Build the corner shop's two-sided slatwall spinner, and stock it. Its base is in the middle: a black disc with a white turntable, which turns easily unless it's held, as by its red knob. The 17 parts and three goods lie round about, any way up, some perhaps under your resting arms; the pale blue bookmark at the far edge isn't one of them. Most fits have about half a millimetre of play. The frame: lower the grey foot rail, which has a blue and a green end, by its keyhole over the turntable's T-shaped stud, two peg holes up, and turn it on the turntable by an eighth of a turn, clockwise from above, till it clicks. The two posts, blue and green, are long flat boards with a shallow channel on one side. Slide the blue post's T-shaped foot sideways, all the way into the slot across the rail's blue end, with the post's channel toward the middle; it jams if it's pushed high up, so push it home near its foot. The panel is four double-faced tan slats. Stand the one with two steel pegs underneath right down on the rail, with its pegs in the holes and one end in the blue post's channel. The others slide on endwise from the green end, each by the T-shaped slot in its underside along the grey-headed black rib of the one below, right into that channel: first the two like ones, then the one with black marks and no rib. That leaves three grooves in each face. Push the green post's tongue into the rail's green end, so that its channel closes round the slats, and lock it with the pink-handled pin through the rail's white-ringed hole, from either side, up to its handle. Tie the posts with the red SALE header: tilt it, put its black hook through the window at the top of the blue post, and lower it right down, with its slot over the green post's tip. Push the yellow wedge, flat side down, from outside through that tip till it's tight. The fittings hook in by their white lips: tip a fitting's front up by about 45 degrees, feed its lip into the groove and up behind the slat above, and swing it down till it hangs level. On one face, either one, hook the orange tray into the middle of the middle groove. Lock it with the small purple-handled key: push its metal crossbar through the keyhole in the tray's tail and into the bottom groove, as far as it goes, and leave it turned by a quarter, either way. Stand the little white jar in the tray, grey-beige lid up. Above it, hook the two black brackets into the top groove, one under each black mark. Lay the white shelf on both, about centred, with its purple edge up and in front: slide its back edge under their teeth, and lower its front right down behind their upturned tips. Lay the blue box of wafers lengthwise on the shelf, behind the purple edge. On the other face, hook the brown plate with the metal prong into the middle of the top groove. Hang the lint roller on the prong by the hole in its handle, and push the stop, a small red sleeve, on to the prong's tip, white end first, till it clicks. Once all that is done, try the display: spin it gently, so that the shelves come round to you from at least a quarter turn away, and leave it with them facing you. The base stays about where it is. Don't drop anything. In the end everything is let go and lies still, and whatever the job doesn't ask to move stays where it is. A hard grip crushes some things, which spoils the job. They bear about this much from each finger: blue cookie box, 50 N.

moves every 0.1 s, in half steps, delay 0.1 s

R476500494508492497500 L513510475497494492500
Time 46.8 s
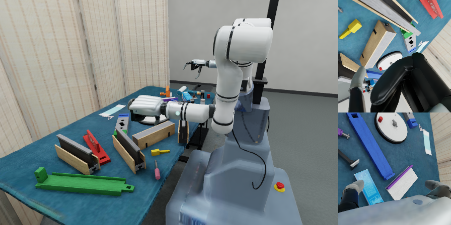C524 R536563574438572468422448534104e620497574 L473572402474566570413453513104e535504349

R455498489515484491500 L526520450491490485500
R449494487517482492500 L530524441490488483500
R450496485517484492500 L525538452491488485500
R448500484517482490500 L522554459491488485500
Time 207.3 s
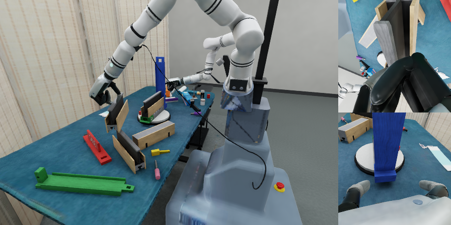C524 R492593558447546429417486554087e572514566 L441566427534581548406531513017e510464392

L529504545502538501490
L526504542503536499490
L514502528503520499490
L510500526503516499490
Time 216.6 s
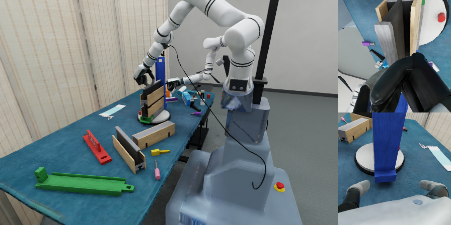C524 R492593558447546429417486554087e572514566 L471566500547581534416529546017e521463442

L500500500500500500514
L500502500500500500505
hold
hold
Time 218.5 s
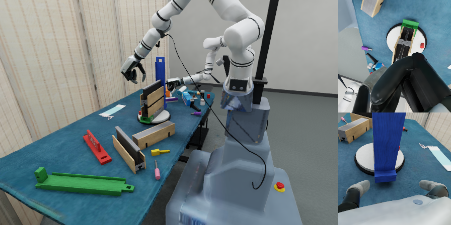C524 R492593558447546429417486554088e572514566 L460554471534586538407527524029e527451433

L495510441493482506500
L495514426491478505500
L497508455496488505500
L497510457496488505500
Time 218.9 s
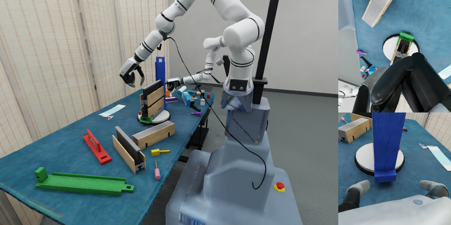C524 R492593558447546429417486554088e572514566 L459556459527588539404525511029e531451437

L497516442493482506500
L499522426491478505500
L499512456494488504500
L499514458494486504500
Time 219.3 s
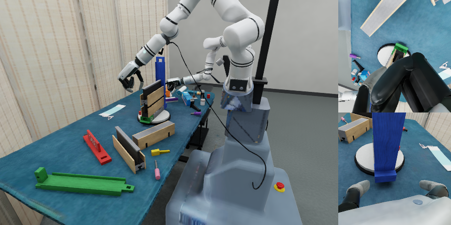C524 R492593558447546429417486554088e572514566 L459559448520590538402522499029e532453441

L498518445495482507500
L500526428491478505500
L497516455495486502500
L499518456494486504500
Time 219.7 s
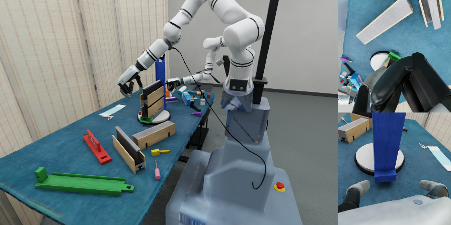C524 R492593558447546429417486554088e572514566 L458563438512592536403518486029e532457446

L499524441493480506500
L503532427491478505500
L500518454494488504500
L501518457495488502500
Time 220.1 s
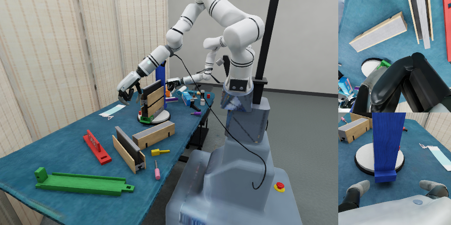C524 R492593558447546429417486554088e572514566 L458568428504594534405514473029e531464451

L498524445493480506500
L502534429491476505500
L504522456495488502500
L500522459495488502500
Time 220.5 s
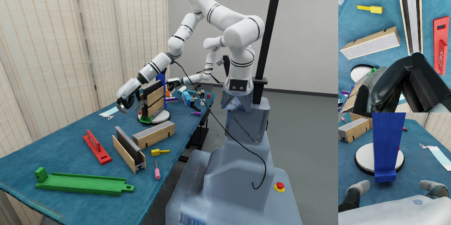C524 R492593558447546429417486554088e572514566 L459573417498595530408510461029e529473456

L499530447495482507500
L505536439493480506500
L503522458495486502500
L499520471495490502500
